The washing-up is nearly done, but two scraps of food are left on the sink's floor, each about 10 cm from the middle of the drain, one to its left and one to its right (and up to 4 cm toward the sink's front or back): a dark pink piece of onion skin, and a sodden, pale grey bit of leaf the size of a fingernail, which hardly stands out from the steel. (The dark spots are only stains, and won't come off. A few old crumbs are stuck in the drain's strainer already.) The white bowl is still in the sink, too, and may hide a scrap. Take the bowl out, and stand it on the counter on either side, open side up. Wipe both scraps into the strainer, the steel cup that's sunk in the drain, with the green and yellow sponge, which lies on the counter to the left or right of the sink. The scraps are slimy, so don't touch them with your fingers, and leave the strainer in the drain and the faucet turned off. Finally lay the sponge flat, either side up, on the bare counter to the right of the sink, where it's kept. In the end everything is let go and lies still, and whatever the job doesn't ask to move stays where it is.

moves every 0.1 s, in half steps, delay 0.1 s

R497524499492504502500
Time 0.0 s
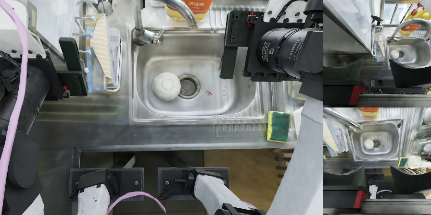C582 R545599285498589546600502500087 L457599285499556583600502500087

R494550497485508506500
R490572503479518512500
R489580509480528514500
R490558510485526511500
R488560511486532512500
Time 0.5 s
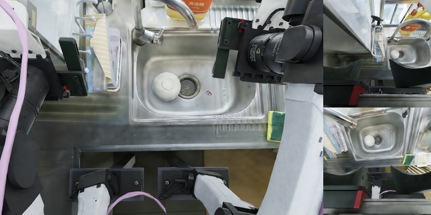C582 R545611285497593536599507492087 L457599285499556583600502500087

R488564519487536514500
R488550511488530511500
R486556512485534511500
R485562518486538512500
R482576517481544515500
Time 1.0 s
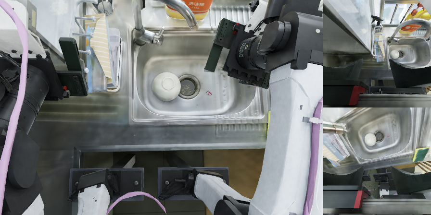C582 R544622288496596529595512472087 L457599285499556583600502500087

R480582514478546517500
R477580516478548517500
R474576515478548517500
R471574514478548517500
R468576513476546518500
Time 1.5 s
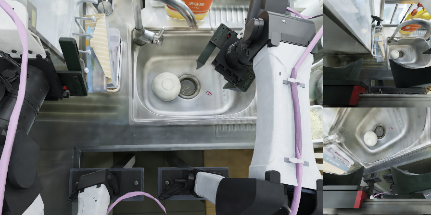C582 R541641291493599514580514442087 L457599285499556583600502500087

R464574514478546517500
R458576515477548520500
R453574515479548519500
R451574519480548521500
R447572521480548521500
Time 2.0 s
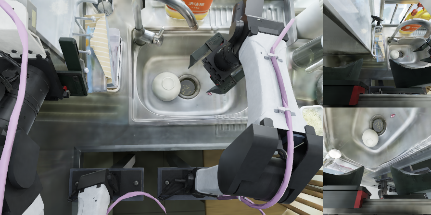C582 R537656293488599503562510422087 L457599285499556583600502500087

R446572522477550520500
R443572525477550520500
R442570528477550520500
R442570524477548520500
R442572519476548518500
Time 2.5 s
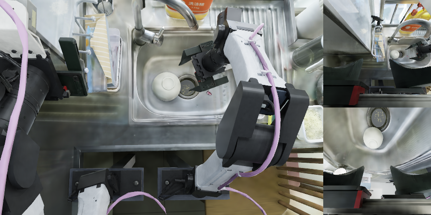C582 R529672298478597495536503407087 L457599285499556583600502500087

R454550512483536514500
R460552498484528512500
R464552493487520510500
R465556487484516509500
R468550484484514509500
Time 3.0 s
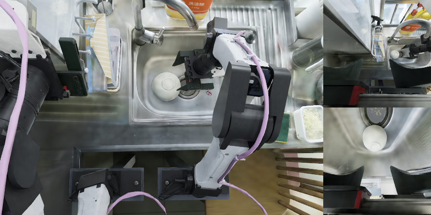C582 R523685300471595490516495401087 L457599285499556583600502500087

R474538499494510506500
R480528509500506504500
R481522511504504502500
R483520507
R484518504502502503500
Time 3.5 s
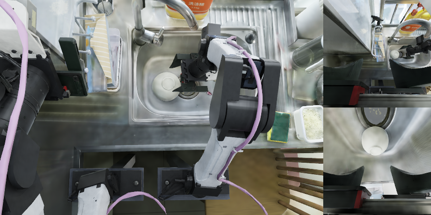C582 R521691301470595493512496401087 L457599285499556583600502500087

R484520504
R484518504502502503500
R484518504
R484512500
R485510497
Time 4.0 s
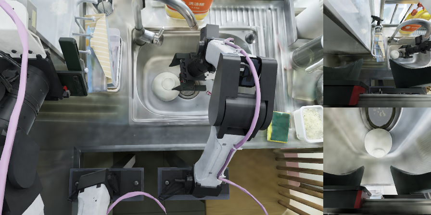C582 R521694303470595495511499401087 L457599285499556583600502500087

R486506499
R486504499
R486504499
R486504499
R488502500
R493500499
